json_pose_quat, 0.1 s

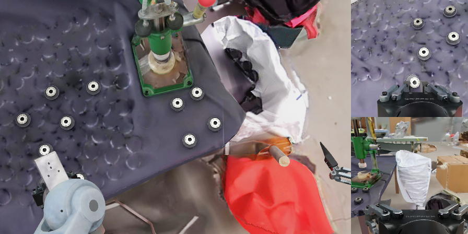R 412 -210 110, 95 14 -29, 15 -99 0, 103. L 512 391 22, 35 25 -90, 18 -96 -20, 21. Camera 291 183 1215, 22 -7 -97, -31 -95 0
{"right": {"position": [0.412, -0.210, 0.110], "rotation": [0.044, -0.801, -0.059, -0.594], "gripper": 0.103}, "left": {"position": [0.512, 0.391, 0.022], "rotation": [0.115, -0.973, -0.071, -0.187], "gripper": 0.021}}

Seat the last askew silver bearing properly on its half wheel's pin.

{"left": {"position": [0.511, 0.390, 0.022], "rotation": [0.116, -0.973, -0.070, -0.186], "gripper": 0.018}}
